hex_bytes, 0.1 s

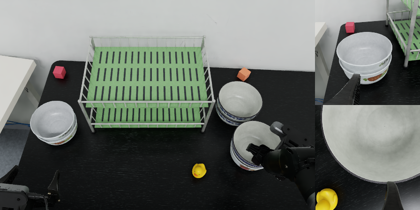R 306 699 243, 7 94 33, 83 13 -54, 41. L -299 658 197, 6 30 95, 99 9 -9, 100. Camera 859, 1 85 52, 100 -1 0

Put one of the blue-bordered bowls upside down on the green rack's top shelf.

86984883D80D8667DF985800800800800800800000
